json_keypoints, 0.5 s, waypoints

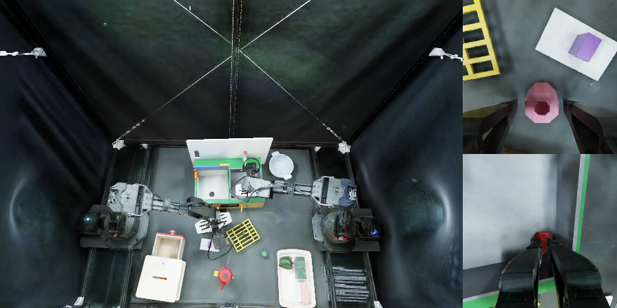R 144 -117 86, 15 -25 -96, 4 -96 26, 5. L 1 71 25, -8 -3 -100, -35 94 0, 50. Camera -219 17 1239, 44 -1 -90, 1 -100 2
{"right": {"points": [125.1, -86.6, 200.2, 143.0, -105.0, 82.3, 144.0, -128.8, 88.8]}, "left": {"points": [10.6, 75.1, 144.9, -11.2, 104.4, 25.3, 13.1, 38.5, 25.3]}}

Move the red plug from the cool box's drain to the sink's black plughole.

{"right": {"points": [119.5, -87.8, 197.6, 137.7, -109.0, 80.5, 138.5, -128.3, 85.8]}, "left": {"points": [10.6, 75.0, 145.0, -11.2, 104.5, 25.4, 13.2, 38.4, 25.4]}}
